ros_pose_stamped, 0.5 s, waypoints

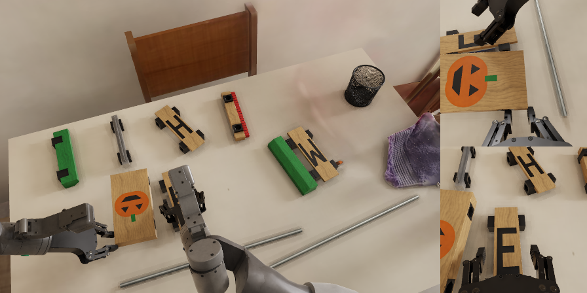R 451 2 67, 80 2 -60, 3 -100 0, 65. L 404 172 66, -6 -70 -71, -100 9 0, 23. Camera 121 20 811, 50 -18 -85, -33 -94 0
right_pose: {position: {x: 0.4508, y: 0.0017, z: 0.0667}, orientation: {x: -0.895, y: -0.012, z: -0.446, w: 0.007}}
right_gripper: {position: 0.0652}
left_pose: {position: {x: 0.4042, y: 0.1721, z: 0.0661}, orientation: {x: 0.624, y: -0.682, z: 0.259, w: 0.280}}
left_gripper: {position: 0.0231}

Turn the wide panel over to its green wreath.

right_pose: {position: {x: 0.4466, y: 0.0067, z: 0.0788}, orientation: {x: -0.911, y: -0.014, z: -0.391, w: 0.130}}
right_gripper: {position: 0.0497}
left_pose: {position: {x: 0.4035, y: 0.1719, z: 0.0777}, orientation: {x: 0.623, y: -0.682, z: 0.260, w: 0.280}}
left_gripper: {position: 0.0000}
